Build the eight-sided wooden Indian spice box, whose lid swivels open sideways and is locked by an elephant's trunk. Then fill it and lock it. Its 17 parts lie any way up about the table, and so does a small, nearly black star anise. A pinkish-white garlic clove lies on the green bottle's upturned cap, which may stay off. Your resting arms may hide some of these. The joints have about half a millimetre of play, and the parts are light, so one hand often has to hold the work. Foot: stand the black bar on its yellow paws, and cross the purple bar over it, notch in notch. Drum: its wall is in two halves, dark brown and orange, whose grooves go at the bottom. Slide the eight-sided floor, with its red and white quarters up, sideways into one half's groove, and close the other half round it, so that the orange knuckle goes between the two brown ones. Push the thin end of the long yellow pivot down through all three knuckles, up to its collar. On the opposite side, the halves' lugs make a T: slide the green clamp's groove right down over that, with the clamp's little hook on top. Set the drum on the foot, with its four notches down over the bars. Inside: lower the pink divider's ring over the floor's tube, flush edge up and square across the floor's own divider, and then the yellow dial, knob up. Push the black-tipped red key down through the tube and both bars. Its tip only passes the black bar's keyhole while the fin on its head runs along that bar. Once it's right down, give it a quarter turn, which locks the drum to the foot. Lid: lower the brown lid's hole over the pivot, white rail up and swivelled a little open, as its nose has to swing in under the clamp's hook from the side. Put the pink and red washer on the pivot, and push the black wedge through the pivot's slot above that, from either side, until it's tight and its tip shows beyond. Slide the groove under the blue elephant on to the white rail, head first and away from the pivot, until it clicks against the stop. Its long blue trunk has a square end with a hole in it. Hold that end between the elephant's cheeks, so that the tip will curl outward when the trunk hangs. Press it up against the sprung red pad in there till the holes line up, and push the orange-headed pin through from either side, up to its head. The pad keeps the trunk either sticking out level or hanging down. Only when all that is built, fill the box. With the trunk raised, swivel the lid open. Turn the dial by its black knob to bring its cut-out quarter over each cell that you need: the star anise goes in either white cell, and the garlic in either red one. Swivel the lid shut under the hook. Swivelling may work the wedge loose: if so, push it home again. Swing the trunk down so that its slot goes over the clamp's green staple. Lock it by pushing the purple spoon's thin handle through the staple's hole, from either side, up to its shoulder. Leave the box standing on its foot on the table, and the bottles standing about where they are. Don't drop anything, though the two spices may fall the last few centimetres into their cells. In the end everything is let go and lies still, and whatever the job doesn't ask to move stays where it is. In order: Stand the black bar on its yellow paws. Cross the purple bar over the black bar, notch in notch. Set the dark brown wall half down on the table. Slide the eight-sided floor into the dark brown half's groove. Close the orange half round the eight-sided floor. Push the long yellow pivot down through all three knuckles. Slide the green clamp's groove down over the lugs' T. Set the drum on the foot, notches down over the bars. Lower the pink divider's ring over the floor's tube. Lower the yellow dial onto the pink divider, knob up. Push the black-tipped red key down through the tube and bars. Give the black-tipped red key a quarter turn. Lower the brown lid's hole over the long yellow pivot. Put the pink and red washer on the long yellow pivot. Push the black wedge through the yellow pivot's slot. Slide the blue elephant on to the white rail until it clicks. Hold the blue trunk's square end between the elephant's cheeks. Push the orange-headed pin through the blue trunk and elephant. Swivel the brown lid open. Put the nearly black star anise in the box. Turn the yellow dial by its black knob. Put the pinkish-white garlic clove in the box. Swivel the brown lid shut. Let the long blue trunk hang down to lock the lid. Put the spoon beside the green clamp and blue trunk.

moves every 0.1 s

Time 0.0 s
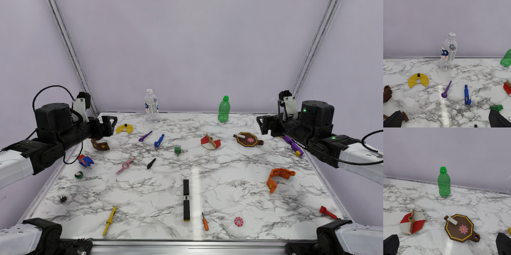C540 R573602389475529592597503525095 L422603383521528594597485483094

L514505503494503498460
L528510506487505495460
L527508506488505495460
L532502507487505494483
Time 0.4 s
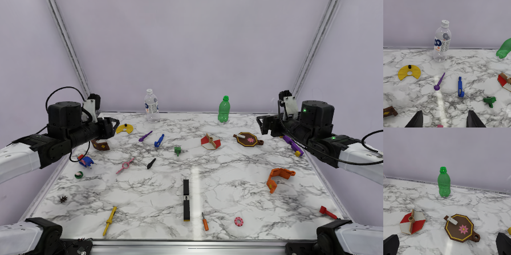C540 R573602389475529592597503525095 L429608384525539589596482481045

L533504505485504494489
L530495504488503494500
L535498503487503494500
L535505500484503494500
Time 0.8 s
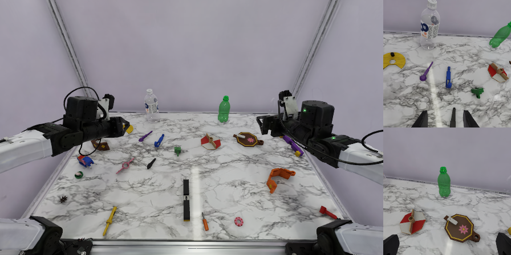C540 R573602389475529592597503525095 L439611385531550581595475480039

L531504500485502495500
L534506498484502496500
L535508495483502496500
L533506495485501496500
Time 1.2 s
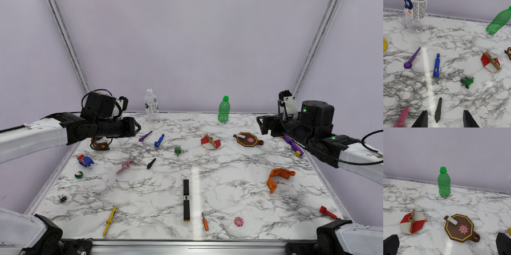C540 R573602389475529592597503525095 L449616385534563570594470481039

L535509492484501497500
L536511489482501498500
L534508490483501499500
L535510487483500500500
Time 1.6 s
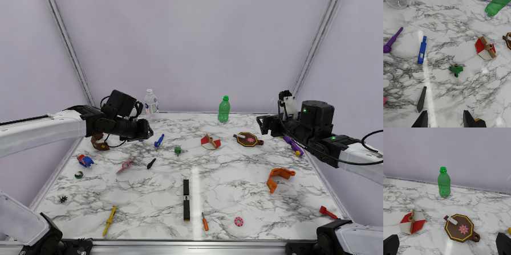C540 R573602389475529592597503525095 L460621382535573558593468484039

L534513483482500501500
L533513482483499501500
L533514480482499502500
L531516478482498503500
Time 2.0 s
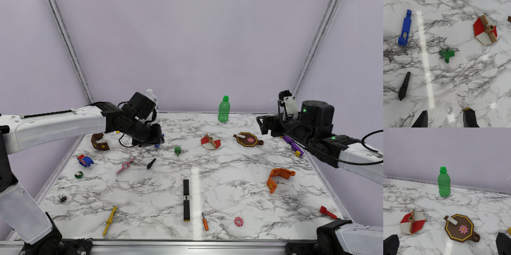C540 R573602389475529592597503525095 L471627378533583545594469489039

L530514477483498504500
L530516473483498505500
L529517471482498506500
L527517471483497507500
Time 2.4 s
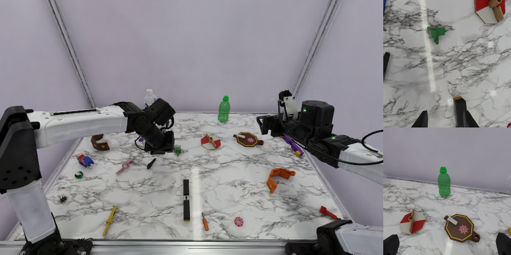C540 R573602389475529592597503525095 L481634371528591532596473493039

L525518468483497508500
L522519465483496509500
L521518463483496510500
L518518461484496511500
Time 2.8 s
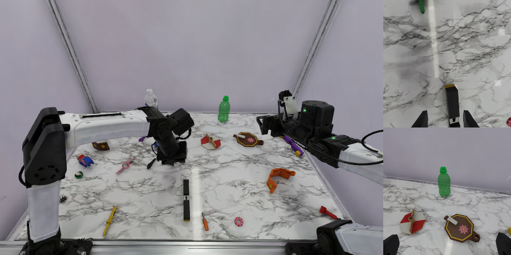C540 R573602389475530592597503525095 L490641362519596519598481497039

L515517462485496512500
L510516464487496512500
L507512469489496510500
L503510475491496509500
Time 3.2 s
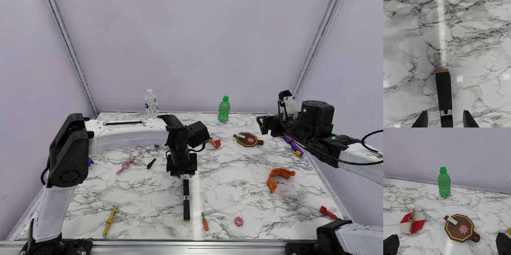C540 R573602389475530592597503525095 L496647353509599510600491499039

L500508480493496507500
L500506484494496506500
L499505487495497505500
L500504489495498504500
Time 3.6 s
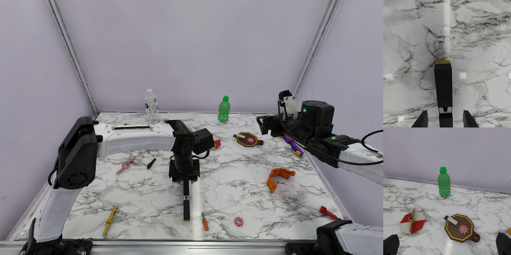C540 R573602389475530592597503525095 L497650349504600506600496502039

L500503490496498504500
L501503489496498503500
L501503488496499503500
L501501490496499503500
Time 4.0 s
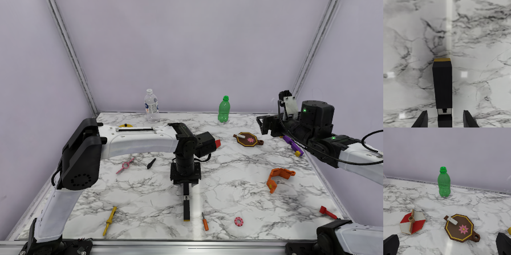C540 R573602389475530592597503525095 L497652347502600505600498503039

L500500492496499503500
L499498494497499502500
L498497495497499502500
L498496495497499502500
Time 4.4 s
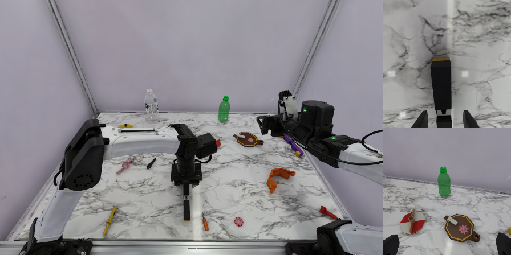C540 R573602389475530592597503525095 L497653347501600504600499503039

L498496495497499502500
L498497495
L498499496
L498500497
